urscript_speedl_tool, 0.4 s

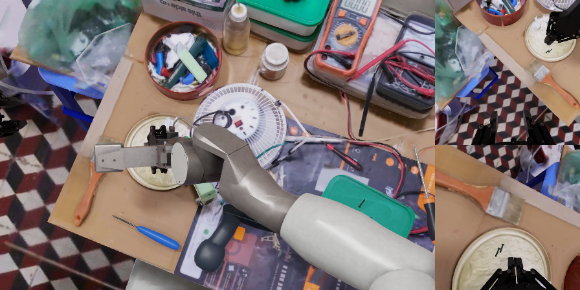R -133 1072 254, -43 86 28, 1 -30 95, 2. L -346 924 279, 47 85 24, 45 0 -89, 37. Camera 1097, 0 97 23, 100 0 0

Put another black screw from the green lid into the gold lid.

speedl(in_tool([0.002, 0.001, 0.000, 0.00, 0.00, 0.00]), a=5) # right
rq_move(255) # right
speedl(in_tool([0.000, 0.000, 0.000, 0.00, 0.00, 0.00]), a=5) # left
rq_move(117) # left
